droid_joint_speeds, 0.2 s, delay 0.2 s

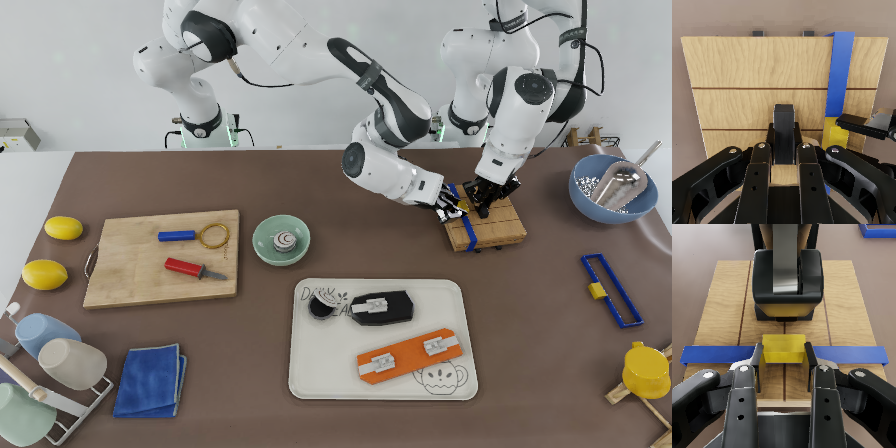R joints 37 37 19 -94 68 154 -103, 413 283 67, -10 79 -60, 99 13 0, 34. L joints -22 -17 8 -151 4 135 -21, 407 342 65, 1 1 -100, 13 -99 -1, 19. Camera 1044 -44 891, -58 3 -81, 3 100 1

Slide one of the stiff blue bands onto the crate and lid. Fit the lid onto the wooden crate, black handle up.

[-0.01, -0.01, 0.01, -0.01, 0.02, 0.00, -0.02, 1.00, 0.00, 0.00, 0.00, 0.00, 0.00, 0.00, 0.00, 1.00]
